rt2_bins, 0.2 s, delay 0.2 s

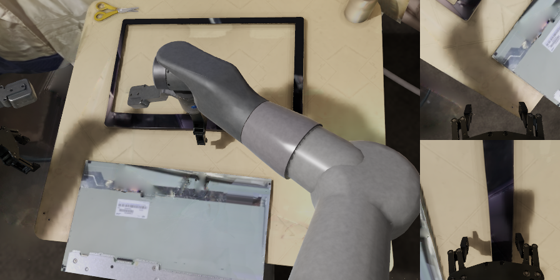R 440 -67 55, 0 1 -100, 100 -4 0, 70. L 341 302 150, -2 -21 -98, -81 -57 14, 70. Camera 152 -202 857, 29 14 -95, 4 -99 -13

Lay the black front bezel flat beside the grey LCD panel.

0 131 130 128 128 128 128 0 130 128 129 128 128 131 0
